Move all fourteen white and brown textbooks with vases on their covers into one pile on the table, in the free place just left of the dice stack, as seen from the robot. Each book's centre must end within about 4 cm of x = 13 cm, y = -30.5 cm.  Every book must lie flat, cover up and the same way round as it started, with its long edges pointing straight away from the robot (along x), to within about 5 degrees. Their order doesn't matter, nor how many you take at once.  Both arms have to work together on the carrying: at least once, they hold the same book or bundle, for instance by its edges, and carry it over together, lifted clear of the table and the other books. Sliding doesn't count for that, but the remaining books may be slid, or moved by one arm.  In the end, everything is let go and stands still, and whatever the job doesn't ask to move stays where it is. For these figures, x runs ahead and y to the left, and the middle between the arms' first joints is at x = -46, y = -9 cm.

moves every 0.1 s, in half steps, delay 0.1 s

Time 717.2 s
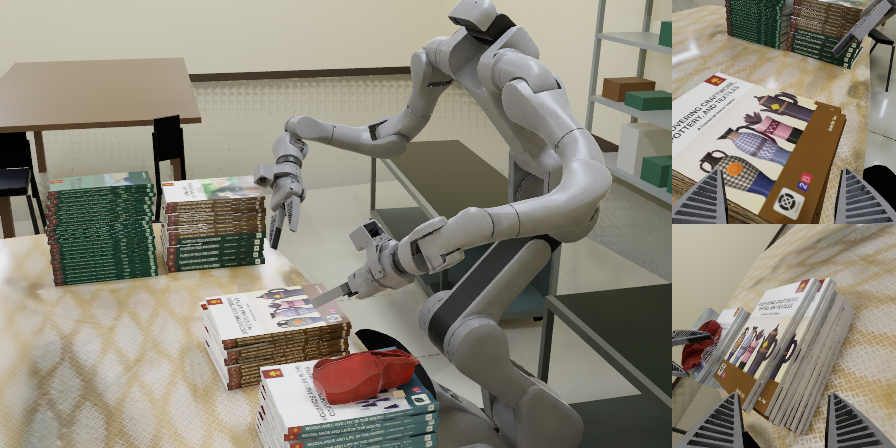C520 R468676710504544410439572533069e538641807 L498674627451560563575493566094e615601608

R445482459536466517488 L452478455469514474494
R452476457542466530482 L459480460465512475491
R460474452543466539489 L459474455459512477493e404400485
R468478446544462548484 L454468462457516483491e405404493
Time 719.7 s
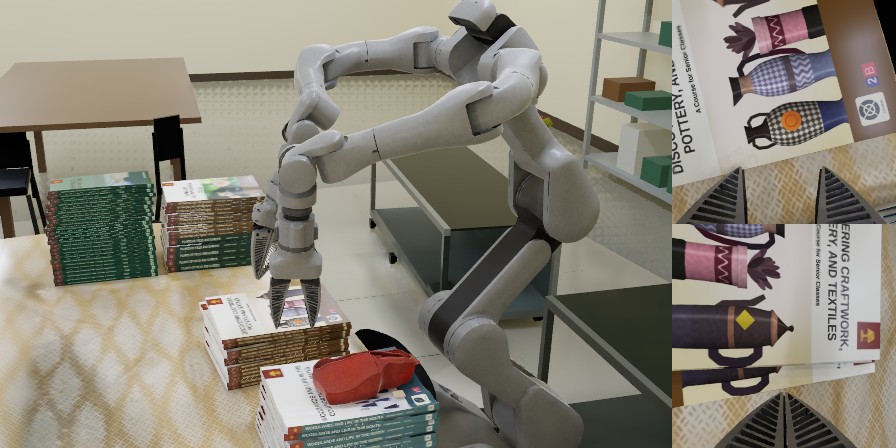C520 R455684673471594485410467471000e491588760 L477684615493599511600506505061e560564610

R503510492 L465498490500496523500
R506516496 L470506483499496521500
R507524498e498494499 L471512485497496520500
R505526498e498492499 L471516487497498520500
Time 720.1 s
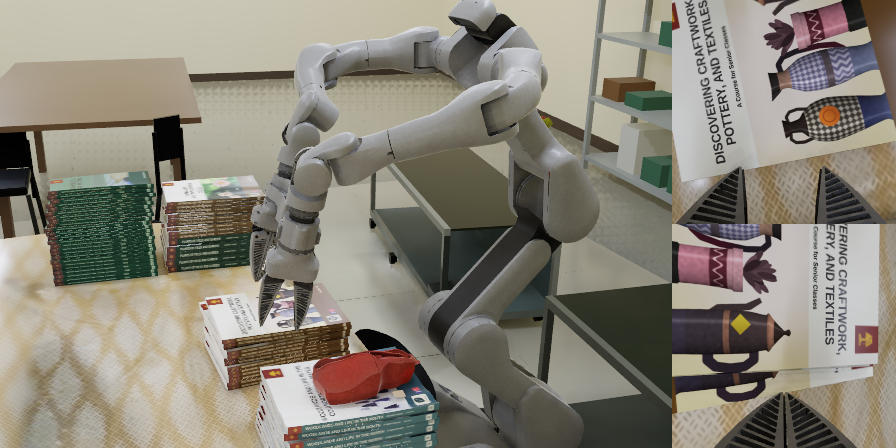C520 R454686672471594484410467471000e491587759 L470683613477597511597522507061e566563607

R499512491 L478516490498498516500
R503512492 L485514495500498513500
R506516494 L490514503500500506500
R510520491 L495514507
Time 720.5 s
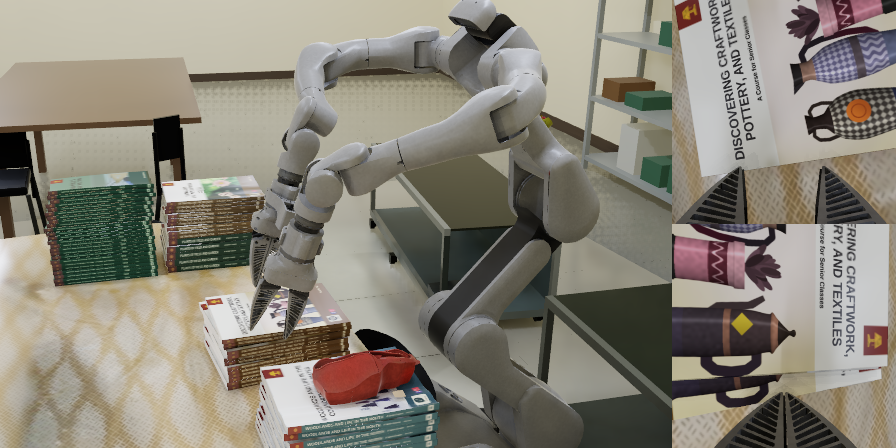C520 R454689672470594484410467471000e491586758 L465686612467594510594532508061e569565606

R508516490e501492492 L495512507
R507514492e501486492 L495508502
R500500487 L496504499
R501498492 L497502497
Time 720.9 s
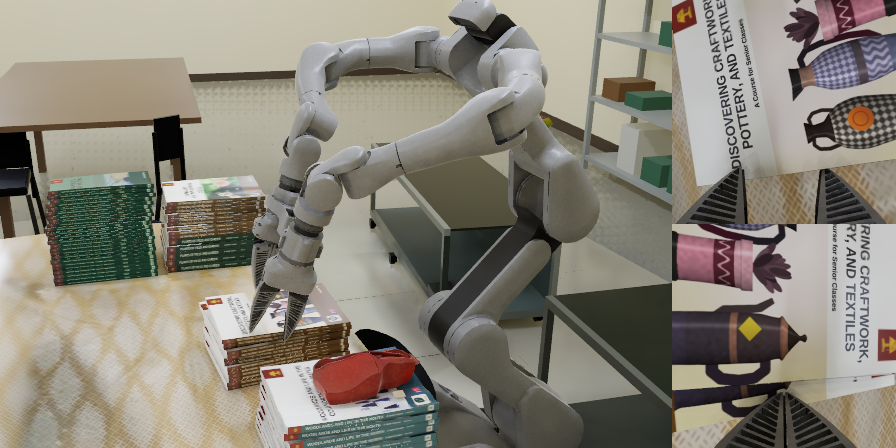C520 R455692671471594484410467471000e492586757 L465688613467594510594533508061e569566606

R503500497 L497502497
R505502498
R505502498
R505502498
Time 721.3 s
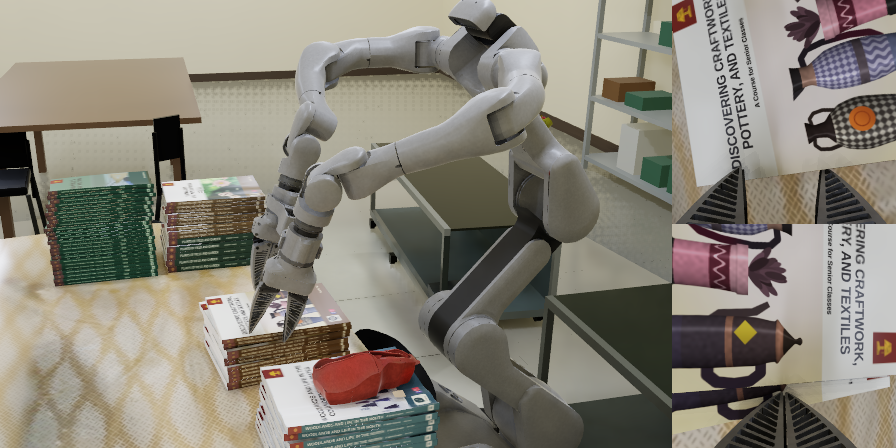C520 R455691670470594484410467471000e492585756 L465688613467594510594533508061e568566606

R503502499
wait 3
R501502498 L499500502
R501502496 L497502503
R504502495 L496502505
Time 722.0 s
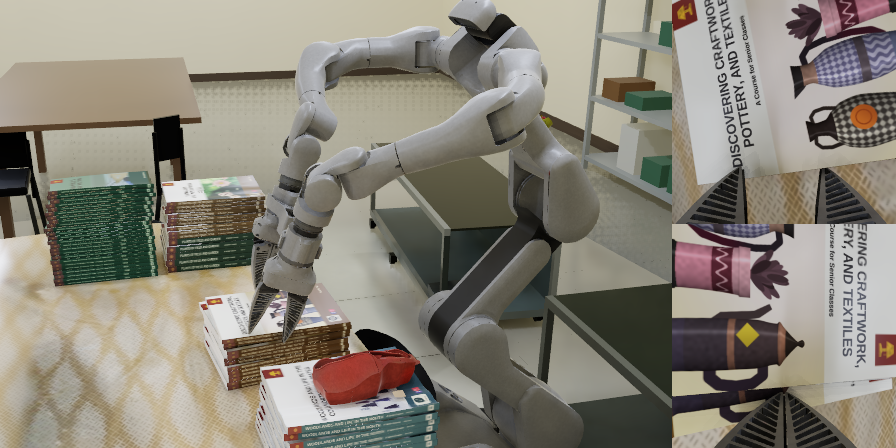C520 R455691670471594484410467471000e492585756 L464688613466594509594533508061e568566606

R504504495 L496502505
R505504493498498499500e499486496 L497500508
R505502491e499484496 L497500509
R500490483 L496498516502502501500
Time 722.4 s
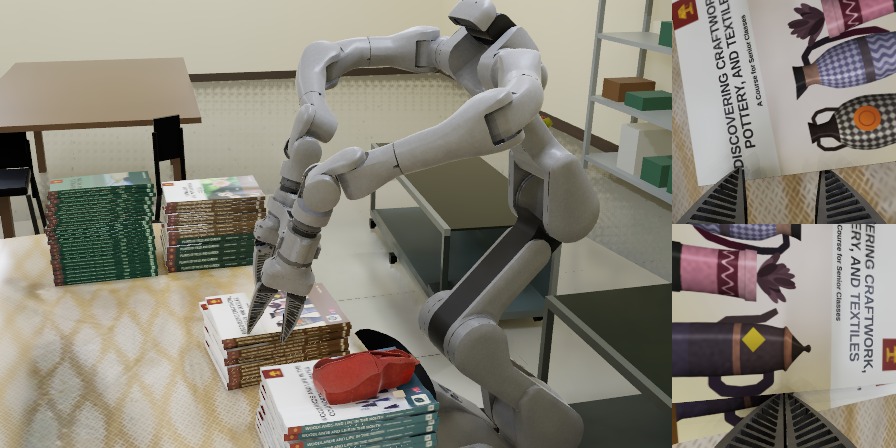C520 R456693669471594483410468471000e492585756 L464688613466594509594533508061e567567606

R504494484497498501500 L497496520
R507494481 L496496524504502501500
R509492476496496499500 L494494528506504502500
R509488476494496498500 L494488530506504502500
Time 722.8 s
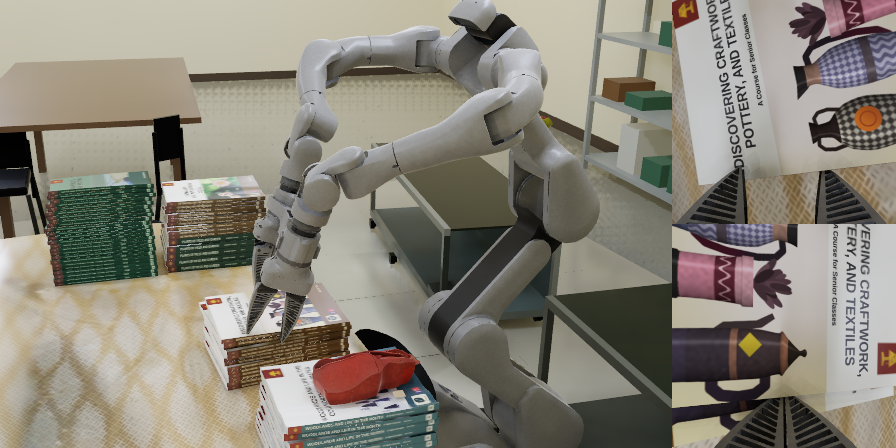C520 R456692669471594484410467471000e492583755 L464688613466594508594533509061e567567606

R510482472494496500500 L493484531506504502500
R508472471494496500500e498476495 L494474530506504502500
R510466472494496500500e498468495 L496466530506504502500
R507462469494496500500 L494464530506504502500
